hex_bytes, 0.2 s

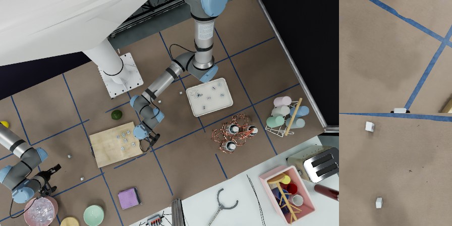R -745 1250 -241, -12 97 23, -88 0 -48, 88. L -154 1320 -5, 0 100 0, -59 0 -81, 16. Camera 1396, 0 100 9, 100 0 0

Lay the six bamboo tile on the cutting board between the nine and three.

8008008008008008000026E9ABC81D8038009E1FF7
